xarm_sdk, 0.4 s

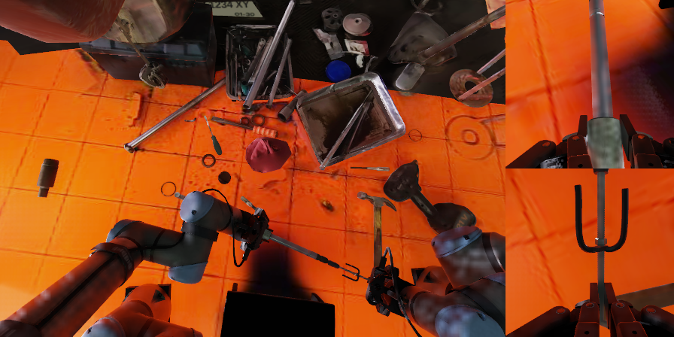R 52 -231 66, -2 -4 -100, 90 -43 0, 7. L 207 85 40, -30 -61 -73, -90 44 0, 31. Camera 263 151 755, 23 -4 -97, -5 -100 3
right.set_servo_cartesian([52.5, -230.7, 65.8, 179.8, 2.5, 64.3])
right.set_gripper_position(71)
left.set_servo_cartesian([206.6, 84.8, 40.3, -179.7, -42.9, -116.4])
left.set_gripper_position(298)

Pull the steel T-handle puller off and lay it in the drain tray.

right.set_servo_cartesian([49.7, -237.2, 85.6, 179.8, 2.8, 64.3])
right.set_gripper_position(1)
left.set_servo_cartesian([206.5, 84.6, 40.4, -179.7, -42.9, -116.4])
left.set_gripper_position(0)
